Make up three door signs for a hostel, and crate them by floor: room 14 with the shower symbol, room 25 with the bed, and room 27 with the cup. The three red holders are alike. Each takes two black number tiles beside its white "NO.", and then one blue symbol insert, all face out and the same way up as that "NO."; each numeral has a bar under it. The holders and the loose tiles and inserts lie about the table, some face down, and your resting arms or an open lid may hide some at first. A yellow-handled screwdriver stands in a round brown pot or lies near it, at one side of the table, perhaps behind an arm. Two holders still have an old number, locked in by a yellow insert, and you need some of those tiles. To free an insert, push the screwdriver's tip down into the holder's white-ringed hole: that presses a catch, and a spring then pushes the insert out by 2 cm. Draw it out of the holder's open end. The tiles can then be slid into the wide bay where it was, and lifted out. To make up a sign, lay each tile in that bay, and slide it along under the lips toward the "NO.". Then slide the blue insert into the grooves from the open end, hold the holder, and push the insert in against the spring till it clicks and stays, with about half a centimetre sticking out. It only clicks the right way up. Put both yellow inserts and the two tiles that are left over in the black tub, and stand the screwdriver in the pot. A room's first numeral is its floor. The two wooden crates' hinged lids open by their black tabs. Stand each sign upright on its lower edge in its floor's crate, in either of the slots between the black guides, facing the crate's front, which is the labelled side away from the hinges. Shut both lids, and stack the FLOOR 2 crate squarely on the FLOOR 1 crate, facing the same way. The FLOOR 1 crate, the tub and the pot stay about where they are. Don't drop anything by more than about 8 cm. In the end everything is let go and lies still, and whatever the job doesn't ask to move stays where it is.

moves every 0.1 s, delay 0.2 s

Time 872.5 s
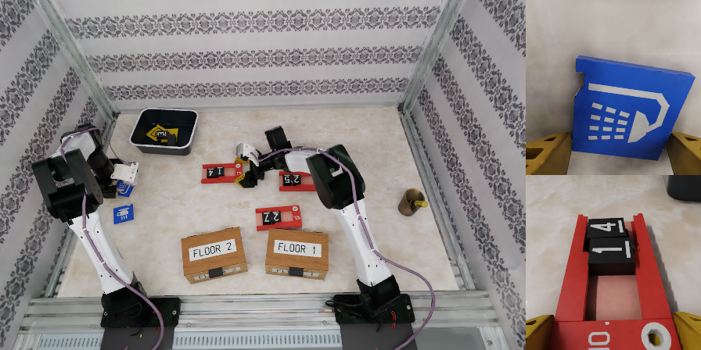C556 R470719397409542498497500600070 L373720384499600500498500400058

R500501499
hold
hold
hold
R502496494498498499490 L503490492497500499490
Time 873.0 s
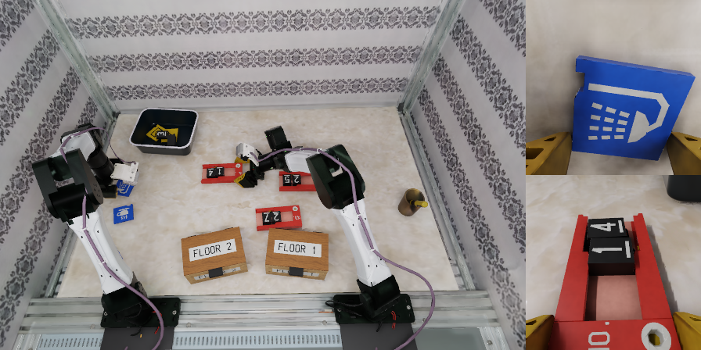C556 R470719397409542498497499600070 L373720384499600500498500400058

R503491489497496498490 L505481486494500498490
R503485478497491498490 L507466489495498498490
R502480467498486499490 L507454494498496499490
R501477462498485499490 L507453497500495500490
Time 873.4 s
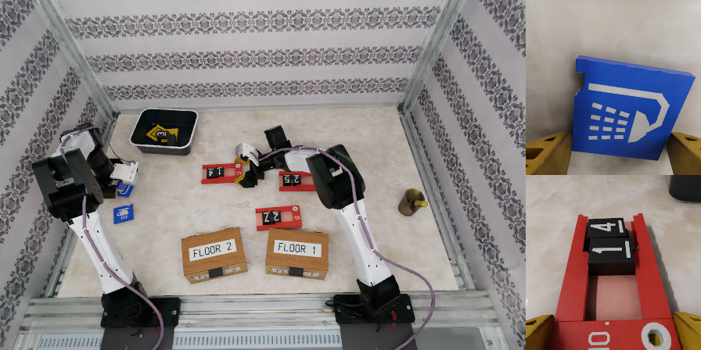C556 R471718396410543495495500600070 L374718382501600496498496400058

R499477459499484500490 L521461502502494500490
R496477456500484501490 L534469508503493501490
R494478456501485502490 L542472513505493502490
R495483467500488502490 L545474515506493502490
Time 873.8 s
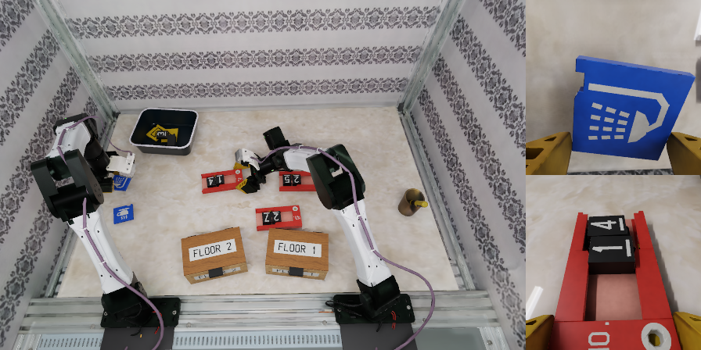C556 R471719387412544483481500598070 L377711383501600494503494400058

R497488477500492502490 L543476515507493502490
R500493486499494502490 L541478514507492502490
R501495490499496501490 L542479513507493501490
R501498491498497501490 L544480513507493501490
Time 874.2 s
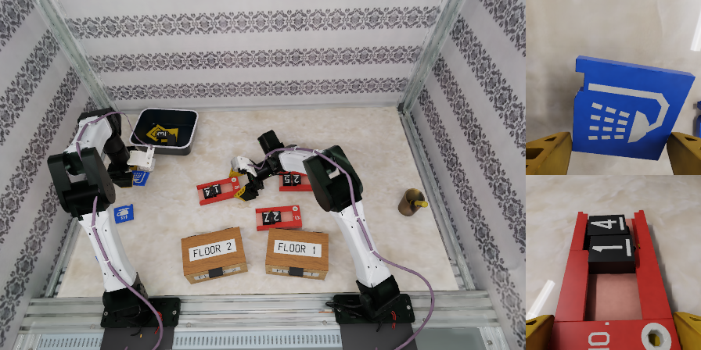C556 R469719382413544476473499596070 L391710388500600494506494400058

R500501492497498501490 L544482514506493501490
R500501492497499501490 L544484516507493501490
R500501492497499501490 L543488517507494500490
R500501492496499500490 L542494515506494500490
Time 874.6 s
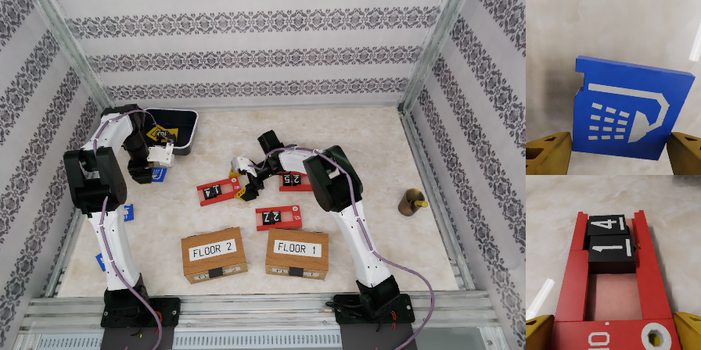C556 R469718381414544476472498596070 L404710391500600495509495401058

R500501492496499500490 L529497512505495500490
R500501492496499500490 L524505511504496500490
R500501492497499501490 L520510509503497500490
R500501492497499500490 L520512510504498500490
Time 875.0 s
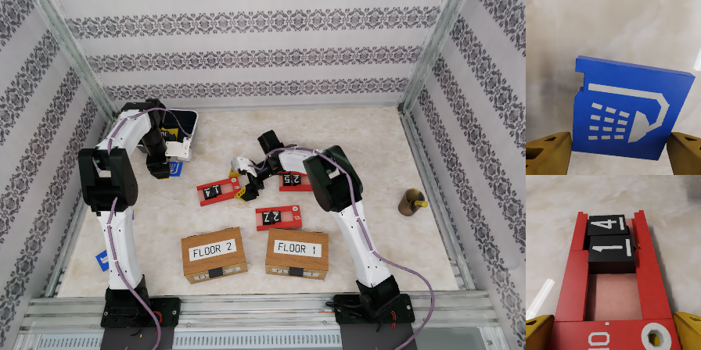C556 R469718381414544476472498596070 L416708394499600498512498401058

R501501492497499500490 L520512510504499499490
R500501493 L518510509504500499490
R501501495 L512508507504500499490
R501501497 L510509505
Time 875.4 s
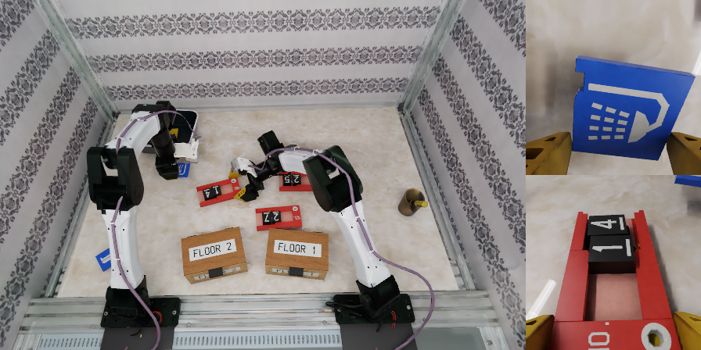C556 R469719380414543474471499596070 L422712395499600498513498401058

L510509503502500500490
L510511500
L511511500501501500490
L510512499500501500490
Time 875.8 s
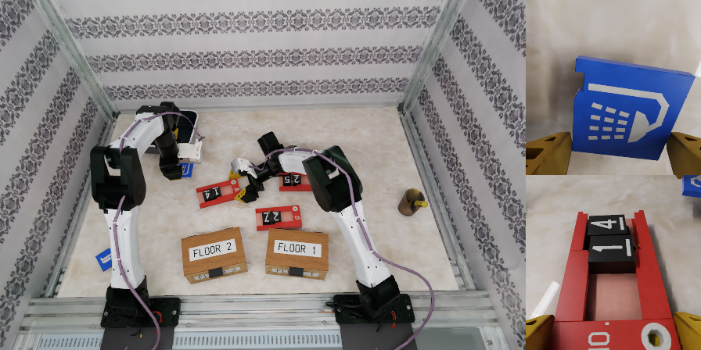C556 R469719379413543473471500596070 L424713396499600499513499401058

L508511500
L506509500
L504506501
L503504501
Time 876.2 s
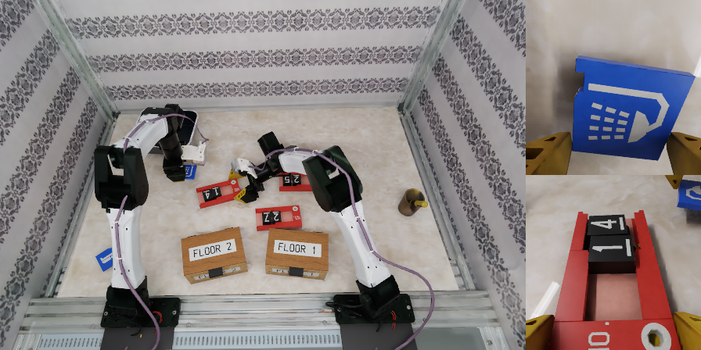C556 R469719379413542473471500596070 L426715395499600498512498401058

L503504501
L503504501
L503503501
L503501501
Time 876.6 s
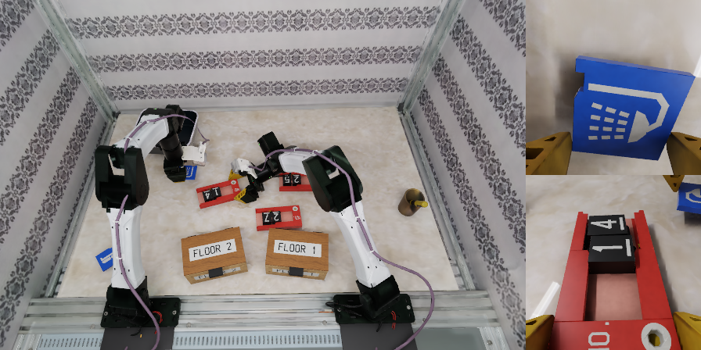C556 R469719379413542473471500596070 L426716395499600498512498401058

L502499502
L500498501
L500497501
L499497500
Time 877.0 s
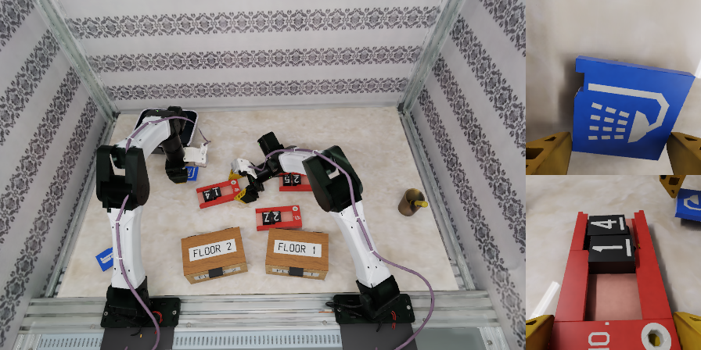C556 R469719379414543474471500596070 L427717395499600498512499401058

L499497500
L499497500
L499497500
L499497500
L499497500
L496495494502496499490
L493492488503491499490
L489487475503487499490
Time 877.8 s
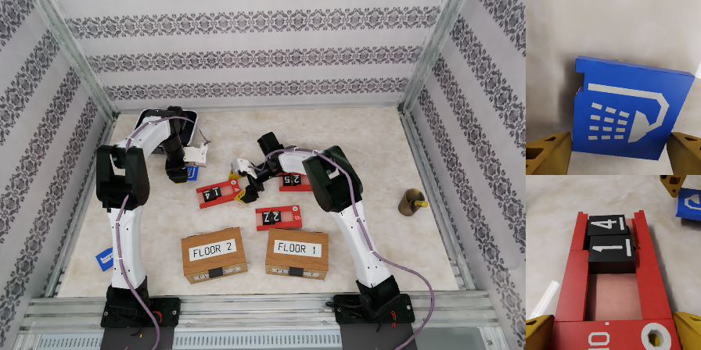C556 R469719379414543474471500596070 L427718395499600498512498401058

L489478472505486499490
L488475471506485498490
L487476471507484498490
L487480469506483498490
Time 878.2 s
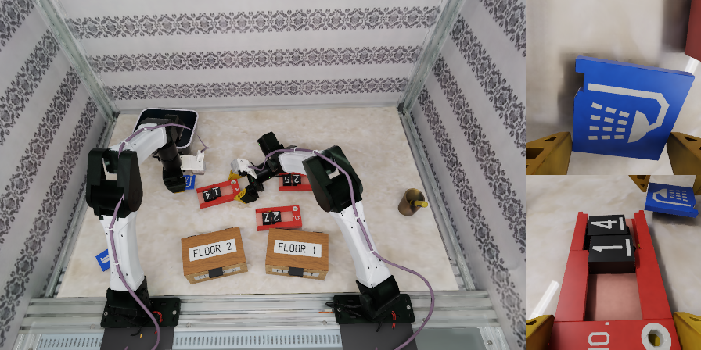C556 R469719379414543474471500596070 L425716384499600496521496402058

L488483469505484498490
L492487483505488498490
L501497490504490498490
L508505494504493498490
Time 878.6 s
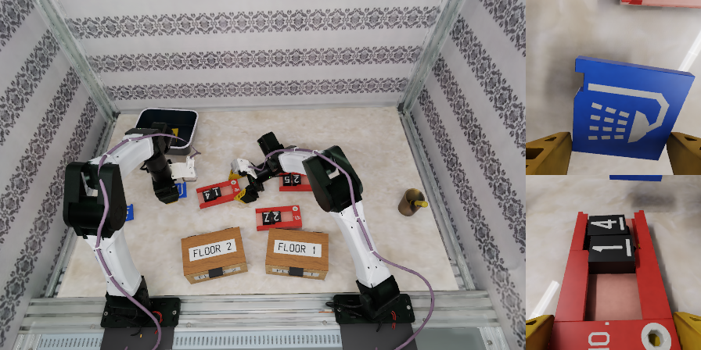C556 R469719379414543474471500596070 L421710372499600499535499406058

L512510491502494498490
L513507493503495498490
L513502499504496498490
L511501502505498498490
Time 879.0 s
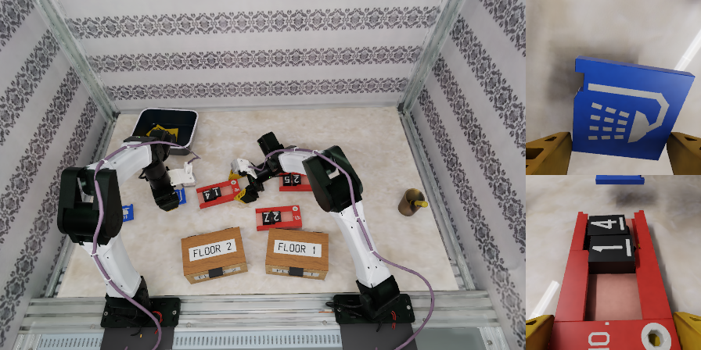C556 R469719379414543474471500596070 L422714367499600497542498409058

L510501504504499498490
L510502503503500498490
L510502503502501498490
L510504502
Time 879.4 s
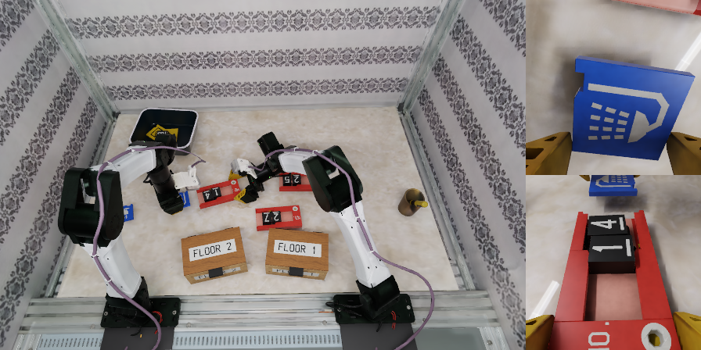C556 R469719379414543474471500596070 L424715366499600499543499410058

L508504501500501499490
L507504501
L505503501
L504503502
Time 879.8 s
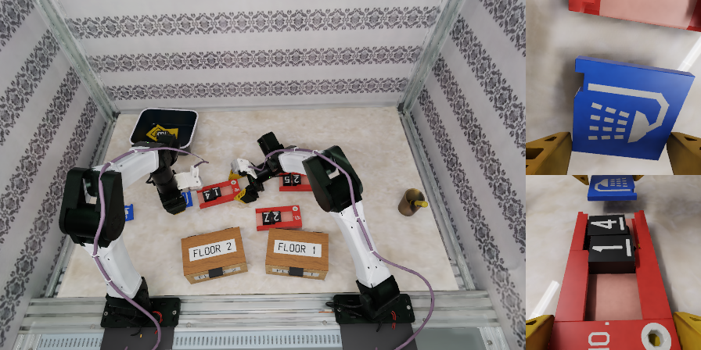C556 R469719379414543474471500596070 L426715366499600500542500409058

L503503502
L503503502
L503503502
L503503502
L502502502
L502500502
L502499502
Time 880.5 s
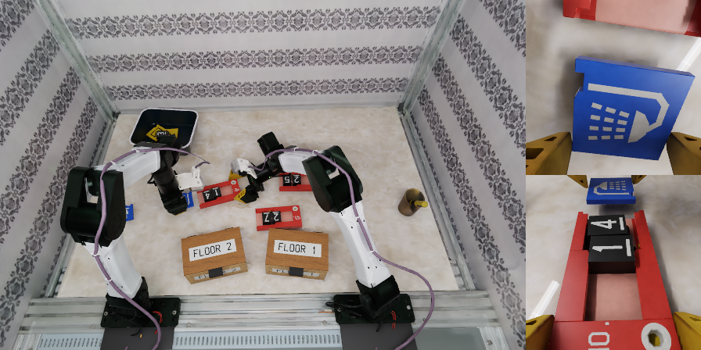C556 R469719379414543474471500596070 L427716366499600499542500409058

L502499501
L502499501
L502499501
L501499501
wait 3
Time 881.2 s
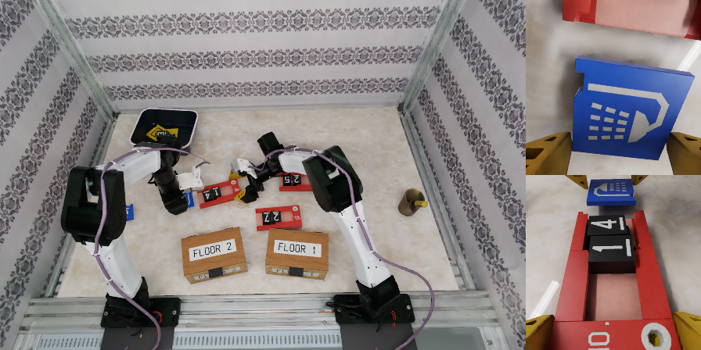C556 R469719379414543474471500596070 L427717366500600499542499409058

hold
L503500502
L506501502
L505501502
L506502501
L506502502500498501490
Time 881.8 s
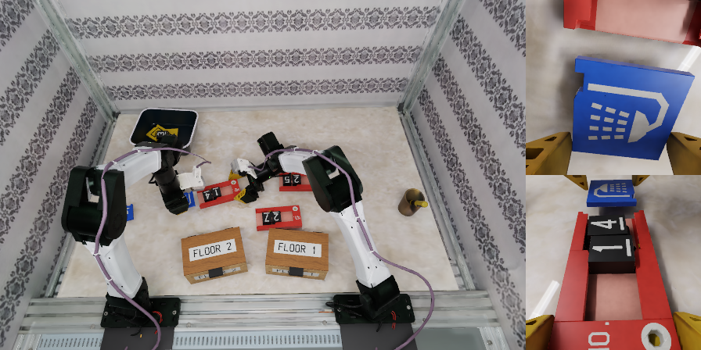C556 R469719379414543474471500596070 L428717367500600499542499409058

L505501502
L503501502
hold
hold
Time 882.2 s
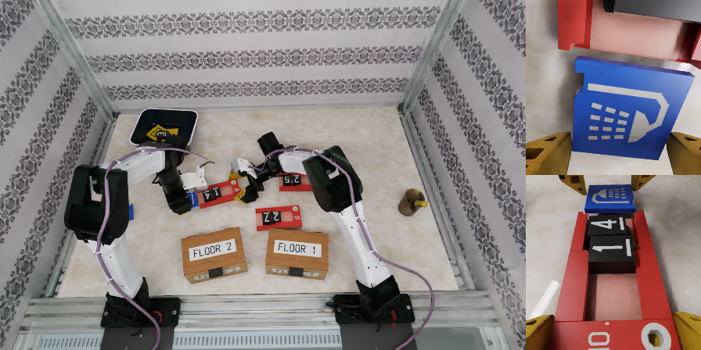C556 R469719379414543474471500596070 L430717367500600499543499410058

hold
L501500501
L503500502
L505500502501500500490
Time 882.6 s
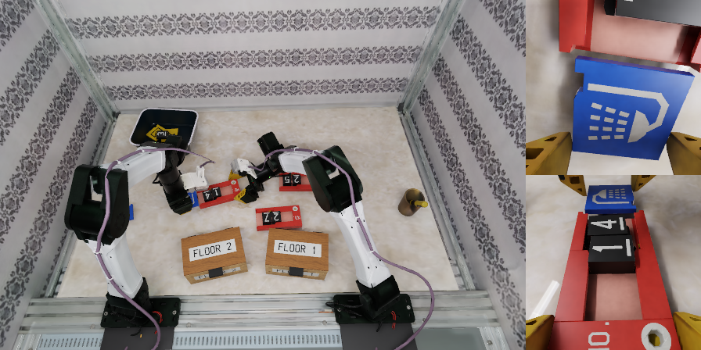C556 R469719379414543474471500596070 L430717367500600499543499410058

L505501502
L503503501
L502506500
L501506500
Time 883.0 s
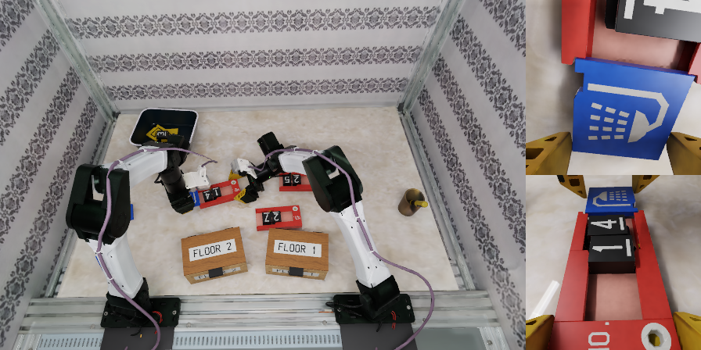C556 R469719379414543474471500596070 L431717368500600500543500410058

L501505500
L504503500
L506503501
L506503501
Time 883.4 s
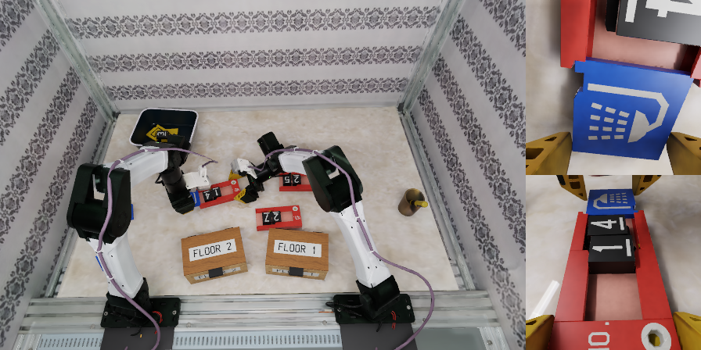C556 R469719379414543474471500596070 L432718368500600500544500410058

L507502502
L507500503
L505500502
L503500501
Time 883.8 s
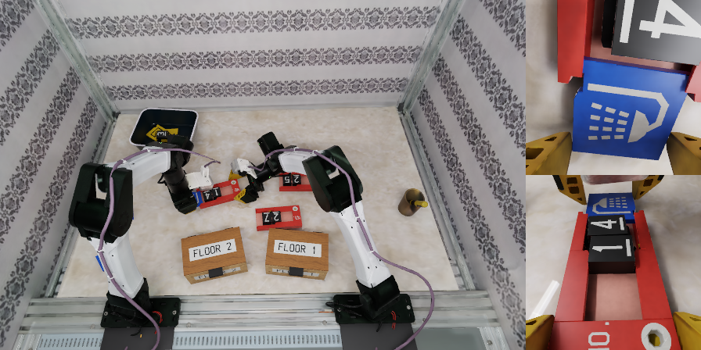C556 R469719379414543474471500596070 L434718368500600500543500410058

hold
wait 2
L504500501500500502490
L509500503
L512499504500501503490
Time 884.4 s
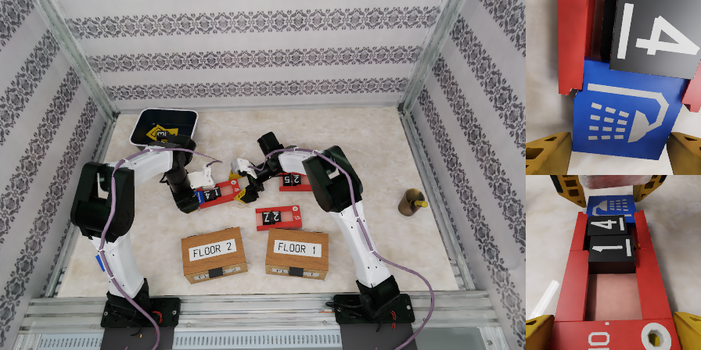C556 R469719379414543474471500596070 L435718369500600500543500410058

L512499503499501504490
L507499502499501503490
L507500502
L506501500
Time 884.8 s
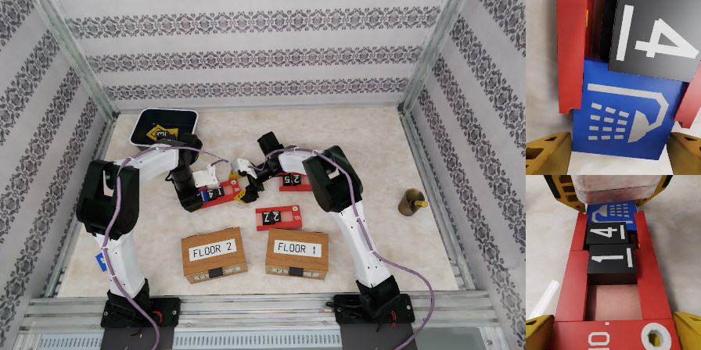C556 R469719379414544474471500596070 L437718370496600499542500409058

L507501501
L507501502501501499514
L507501502501501499513
L506500502501501499510
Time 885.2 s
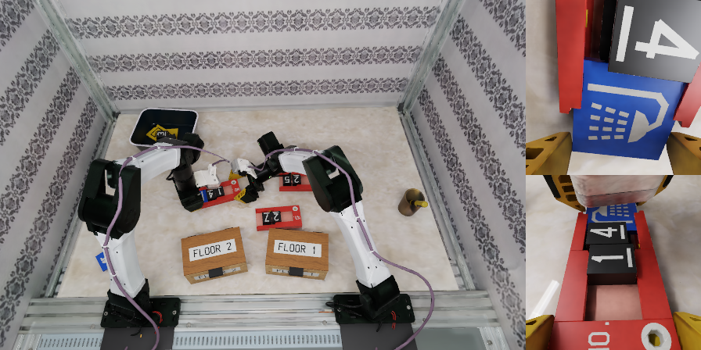C556 R469719379414544474471500596070 L437718370496600499542501409060

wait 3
L497495500
L492490499500499499500
L490489498501500496500
L487488497503501492500
L483489495505504486500
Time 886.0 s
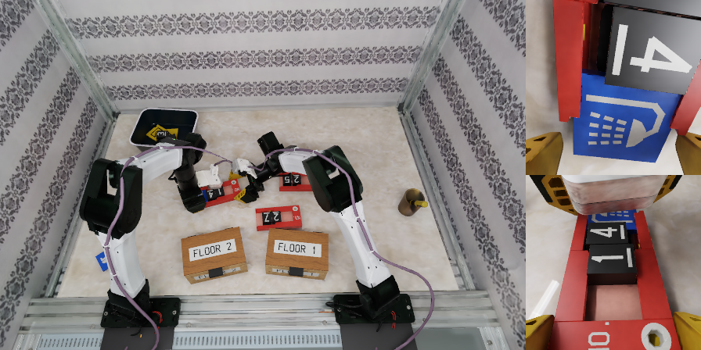C556 R469719379414544474471500596070 L439718370496600499542501409070

L477490493507507483500
L473493490508510481500
L475495491509512480500
L481496491510513481460
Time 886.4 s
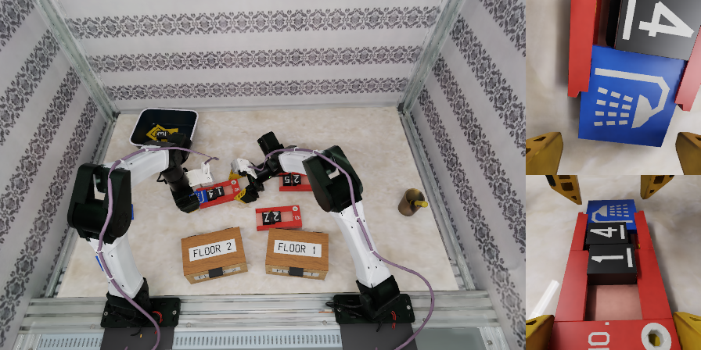C556 R469719379414544474471500596070 L435717369510599503542498409070

L487496493510513482460
L497498495508512487473
L503500496507510491493
L506502495505507495500
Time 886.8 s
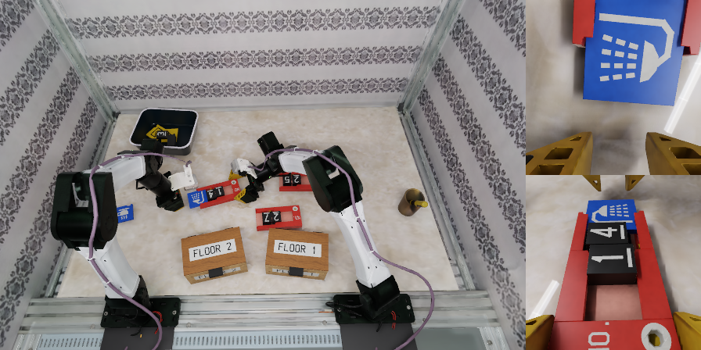C556 R469719379414544474471500596070 L429717368529595508536497407029

L502504493502505497500
L501504492501504499500
L502506492500503500500
L503508492
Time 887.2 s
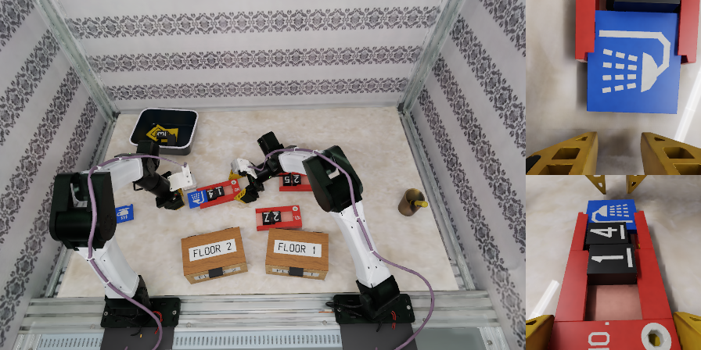C556 R469719379414544474471500596070 L430718369536593511531499405024

L504511491
L501511489
L499511487497501501500
L497509487497500501500
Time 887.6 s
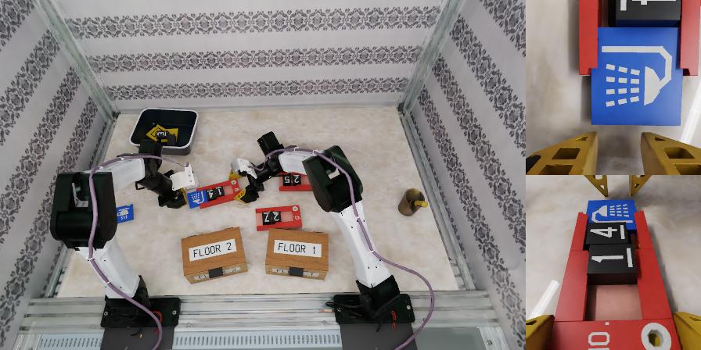C556 R469719379414544474471500596070 L432718371536592513529502404024

L497508487496500501500
L497507487496500501500
L496507487496500501500
L497506489497500501500
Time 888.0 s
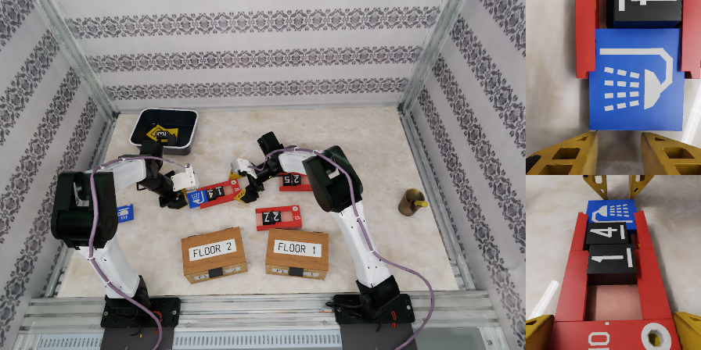C556 R469719379414544474471500596070 L432719370536592513529502404024

L497503493
L497501497
L497499499
L497499499
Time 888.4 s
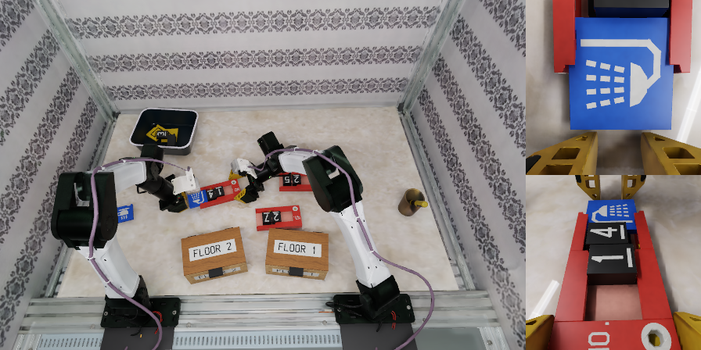C556 R469719379414544474471500596070 L432720368536593511529500404024

L498499499
L498499499
L499499498
L499499498
L499500498
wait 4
L504501502
L509502503
L514501506
L519501507
L516501508
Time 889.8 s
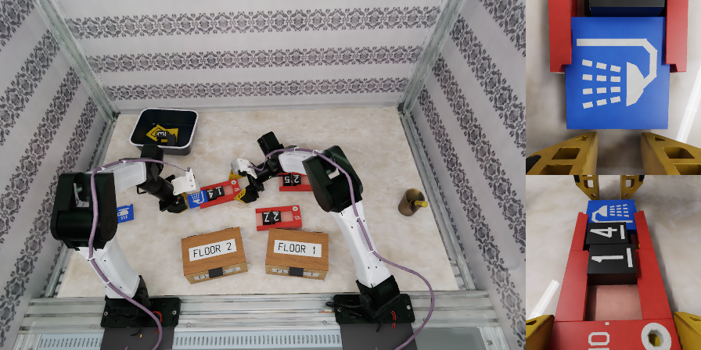C556 R469719379414544474471500596070 L433720368536593510528500404024

L518501510
L522500511
L522500510501500497500
L525500510500500495500
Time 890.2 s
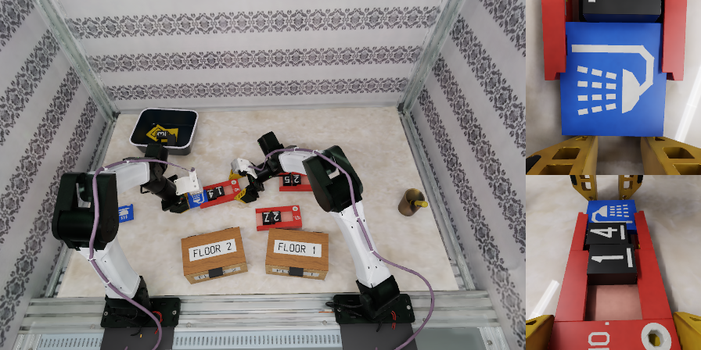C556 R469719379414544474471500596070 L434720368532594510529500404024

L528500511500500494500
L529500511500501493500
R499501499 L532499512501501492500
R498500498 L534499513501501491500
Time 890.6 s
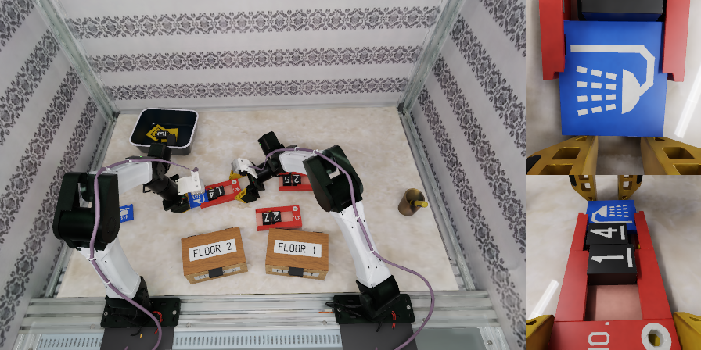C556 R470719380414544474471500596070 L434720368528595510530501404024

R498500498 L535499513501501491500
R498500498 L535499513501502490500
R497500498 L535499513501502489500
R497500498 L534499513501502488500
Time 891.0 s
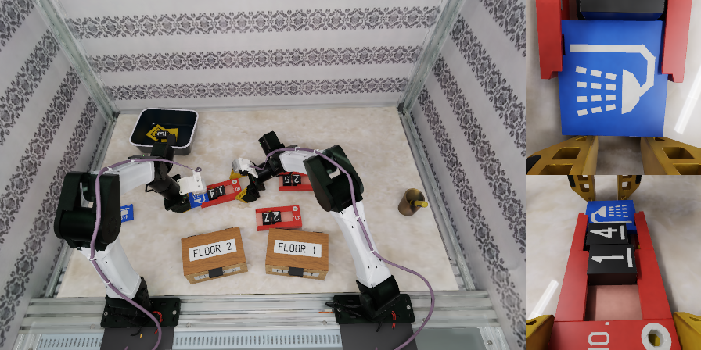C556 R470719380414544474472500596070 L434720368525596509530501405024

R497500497 L535499513502502487500
R497500497 L535499513502502487500
R497500497 L535499513502502487500
R497500497 L534499513502502487500
R497500497 L534499513502503487500
R497501497 L534499513502503487500
R497500497 L535499513502503487500
R497500497 L534499513502503487500
R497500497 L534499513502503487500
R497500497 L535499513502503487500
R497500497 L500500500500500500500
R497500497
R497500498
R497500498 L502500502
R497500498 L504500503501500497500
R497500498 L506499505501500495500
R498500498 L509499507502501493500
R498500498 L512499508502501491500
R498500498 L513499508502501490500
R498500498 L516499508502502489500
R498501498 L519499510502502487500
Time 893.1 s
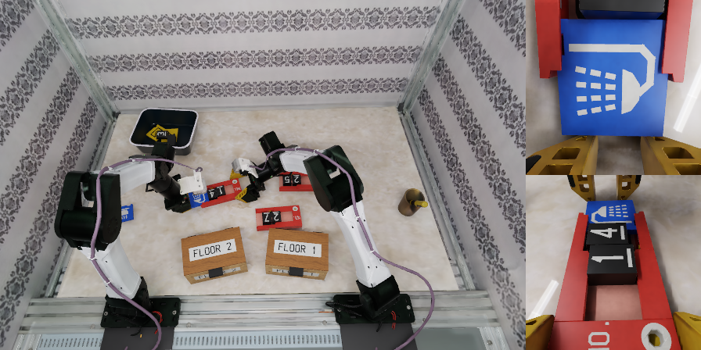C556 R470719380414544474472500596070 L434720368525596509531501405024

L518499510502502488500
L518499510502502488500
L518499510503502489500
L518499510503502489500
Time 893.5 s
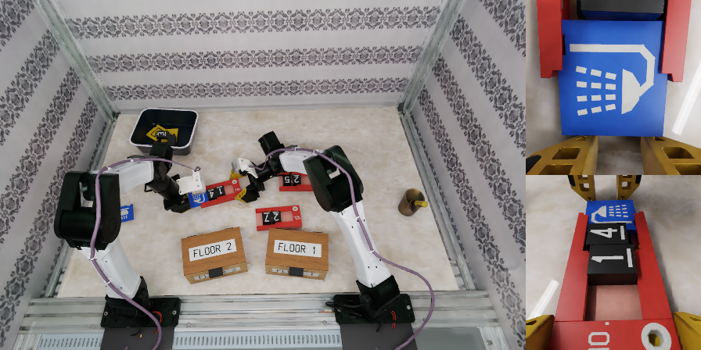C556 R470719380414544474472500596070 L434720368527596509531500405024

L518499510503502490500
L518499510502502490500
L518498510502502490500
L518498510502502490500
L518498510503502491500
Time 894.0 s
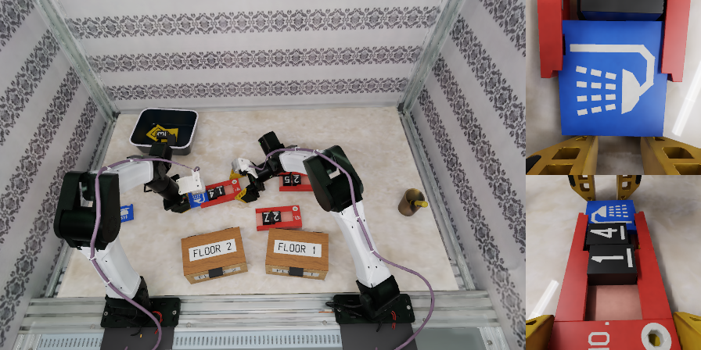C556 R470719380414544474472500596070 L434720368528596509531500405024

L518498510503502491500
L517499510503502491500
L517499510502502491500
L517499510502502491500
L517499510503501491500
L518498510503501491500
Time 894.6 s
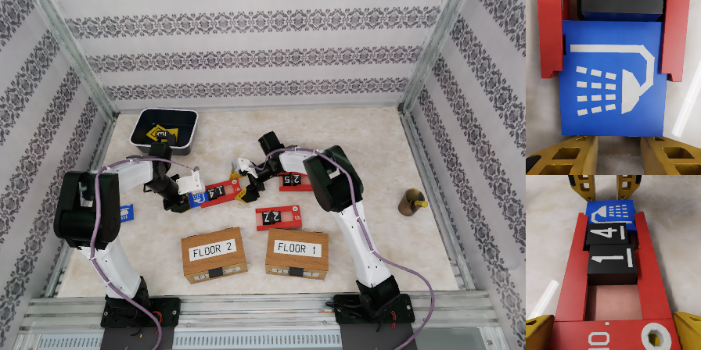C556 R470719380414544474472500596070 L434720368529595509531500405024

L517499510502501492500
L517499509502501492500
L520499510502502492500
L523499510502502491500
L523498510503502491500
L522498510502502491500
L522499510502502492500
L522499510502502492500
L522498510502502491500
L522498510502502491500
L522499510502502492500
L523498510503502492500
L522499510502502491500
L522499510502502491500
L522498510502502492500
L522498510502502492500
L522499510502502491500
L522499510502502492500
L522498510502502492500
L522498510503502491500
L522499510503502492500
L500500500500500500500
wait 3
L499496501500500497500
L497492501501500495500
L495483501501500494500
L497474500501501492500
R503500501 L498469499502502493500
R505500502 L498464501503502495500
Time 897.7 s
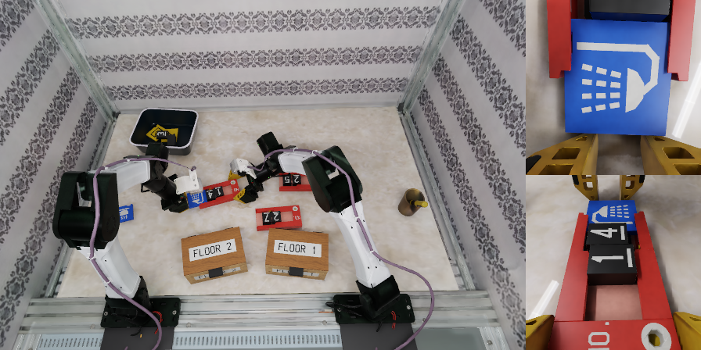C556 R468719379414544474471500596070 L432720367531595509531498405024

R506500504 L500467503503502496500
R506500504 L499475502502501498500
R506500504 L496483499
R506500505 L495487497
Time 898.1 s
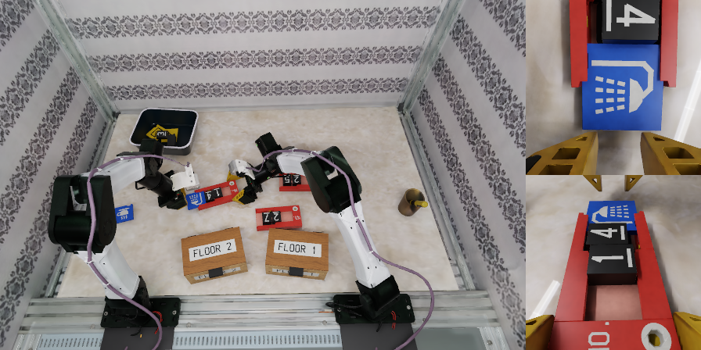C556 R468719378414544473470500596070 L433714369537592511528500404024

R506500505 L494487498
R504500504 L494487499
R504500503 L495488500
R503500503 L497491501
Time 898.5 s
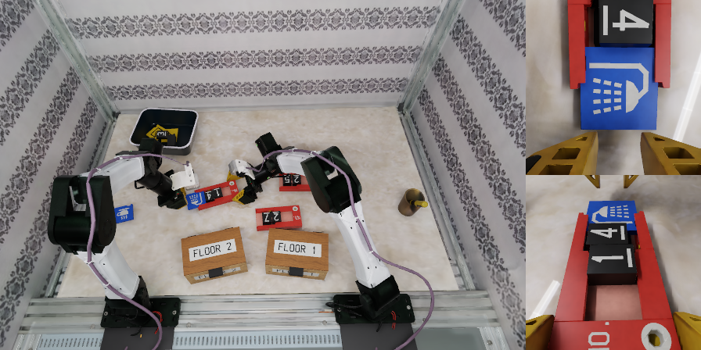C556 R468719378414544473470500595070 L433713368537593509529498404024

R503500503 L498496500
R502500502 L498500499
R502500502 L498501499
R501500502 L499501501
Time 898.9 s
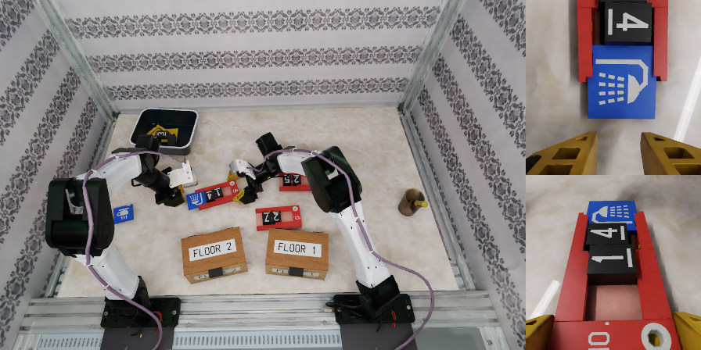C556 R468719378414544473470500595070 L432711368537592510529499404024

L499501501
hold
hold
hold
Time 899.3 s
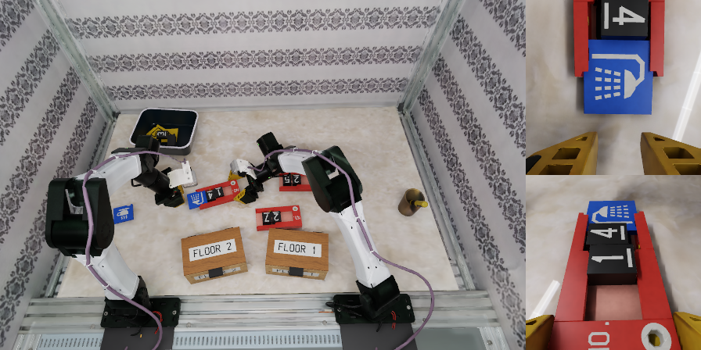C556 R469719379414543473471500596070 L432711368536593510529499404024

hold
hold
hold
hold
L498501501
L498501501
L498501501
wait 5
L496505499
L491510498
L489517496
